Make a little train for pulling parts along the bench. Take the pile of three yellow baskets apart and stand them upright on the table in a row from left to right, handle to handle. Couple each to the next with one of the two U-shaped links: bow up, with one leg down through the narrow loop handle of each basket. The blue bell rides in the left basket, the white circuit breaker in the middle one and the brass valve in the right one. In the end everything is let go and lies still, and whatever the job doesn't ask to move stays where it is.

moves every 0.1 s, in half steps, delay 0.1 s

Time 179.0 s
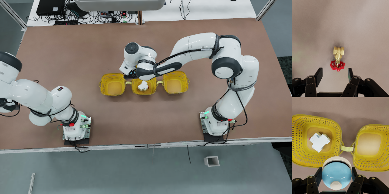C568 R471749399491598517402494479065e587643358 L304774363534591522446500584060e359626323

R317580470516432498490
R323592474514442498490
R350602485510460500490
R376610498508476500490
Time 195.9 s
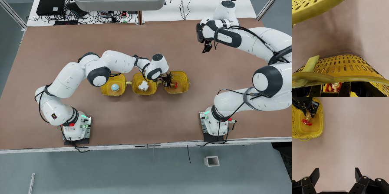C568 R602728440497600505496495600079e629626324 L552794398536593490524501597035e430679367

L498500498500500500515
L498500498498500500513
L502496496
L502494496
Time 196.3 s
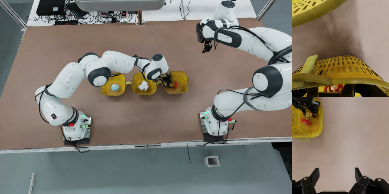C568 R602728440497600505496495600079e629626324 L551795399535593491524501597050e430679367

L502494496
L502494496
L502494496
L502494496
L502494496
L502482496
L502468498
L502430500
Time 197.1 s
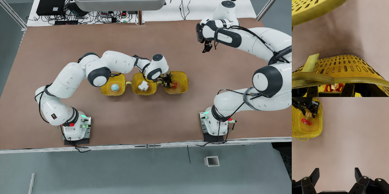C568 R602728440497600505496495600079e629626324 L552794398536593490523501597051e430679366

L500396502
L498358502
L496334502
L490344502
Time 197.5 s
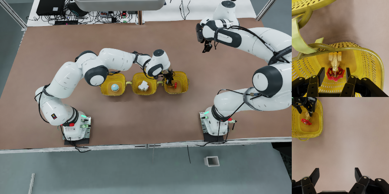C568 R602728440497600505496495600079e629626324 L554780398537592489524502597051e428673365

L488362502
L486406502
L486442504
L488478506
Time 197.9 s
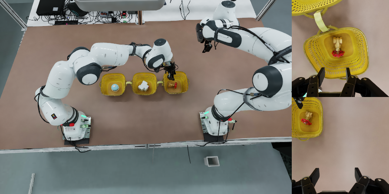C568 R602728440497600505496495600079e629626324 L554758398537592489525502597051e424663362

L490498506
L490506506
L490506506
L492504508
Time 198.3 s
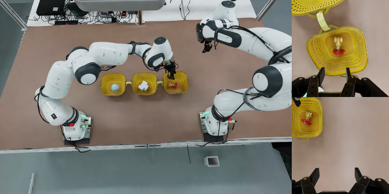C568 R602728440497600505496495600079e629626324 L553756398536592488525502597051e423662361

L494502506
L496500504
hold
hold
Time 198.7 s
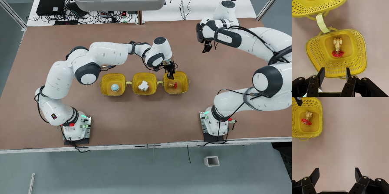C568 R602728440497600505496495600079e629626324 L552757399536593489524502597051e423662361

L500496498
L500496500
hold
hold
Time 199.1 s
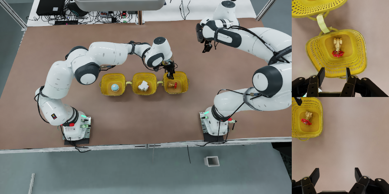C568 R602728440497600505496495600079e629626324 L552756399536593489524502597051e423661361

hold
hold
hold
hold
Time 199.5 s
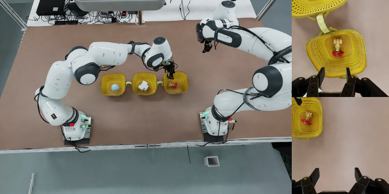C568 R602728440497600505496495600079e629626324 L552756399536593490524502597051e423661361

hold
hold
hold
hold
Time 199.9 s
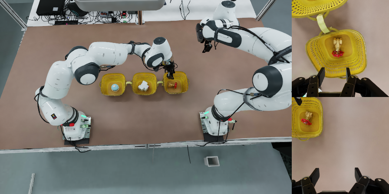C568 R602728440497600505496495600079e629626324 L552756399536593490524502597051e423661361

hold
hold
hold
hold
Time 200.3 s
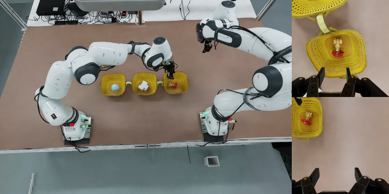C568 R602728440497600505496495600079e629626324 L552756399536593490524502597051e423661361

done
